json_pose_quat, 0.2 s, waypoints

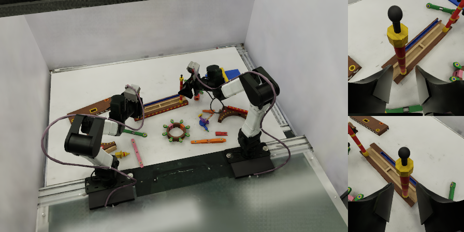R 354 -94 128, 56 79 -26, 82 -57 0, 42. L 308 129 114, 77 -56 -29, -59 -81 1, 43. Camera -595 162 1148, 61 -14 -78, -22 -98 0
{"right": {"position": [0.354, -0.094, 0.128], "rotation": [0.281, -0.704, -0.366, -0.541], "gripper": 0.042}, "left": {"position": [0.308, 0.129, 0.114], "rotation": [0.187, 0.766, -0.245, 0.564], "gripper": 0.043}}

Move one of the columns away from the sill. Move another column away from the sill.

{"right": {"position": [0.355, -0.094, 0.127], "rotation": [0.282, -0.700, -0.368, -0.543]}, "left": {"position": [0.316, 0.127, 0.127], "rotation": [0.186, 0.755, -0.246, 0.578], "gripper": 0.042}}
